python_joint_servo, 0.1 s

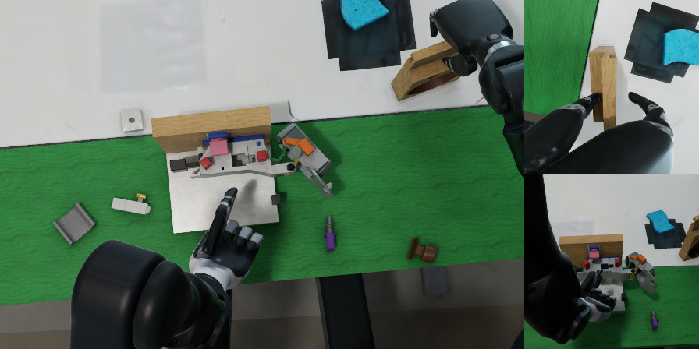R joints -71 -42 46 38 -23 2 45, 618 -259 156, 0 1 -100, 95 30 0, 35, tips 6 94 173, 8 147 188, -6 94 121, -25 98 124, -43 98 120. L joints -124 12 -146 -38 99 -16 -34, 420 59 154, 96 -30 0, 1 3 -100, 21, tips 5 116 163, 5 163 167, 14 113 108, 34 116 106, 51 119 104. Camera 306 23 1218, 13 -1 -99, -5 -100 0
right.servo_j([-1.231, -0.726, 0.795, 0.655, -0.409, 0.035, 0.791])
right.gripper.move(0.035)
right.move_thumb(0.006, 0.094, 0.173)
right.move_index(0.008, 0.147, 0.188)
right.move_middle(-0.006, 0.094, 0.121)
right.move_ring(-0.025, 0.098, 0.124)
right.move_little(-0.043, 0.098, 0.120)
left.servo_j([-2.171, 0.210, -2.554, -0.667, 1.719, -0.285, -0.589])
left.gripper.move(0.021)
left.move_thumb(0.005, 0.116, 0.163)
left.move_index(0.005, 0.163, 0.167)
left.move_middle(0.014, 0.113, 0.108)
left.move_ring(0.034, 0.116, 0.106)
left.move_little(0.051, 0.119, 0.104)

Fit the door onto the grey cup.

right.servo_j([-1.226, -0.727, 0.801, 0.648, -0.417, 0.032, 0.787])
right.gripper.move(0.041)
left.gripper.move(0.020)
left.move_index(0.005, 0.164, 0.168)
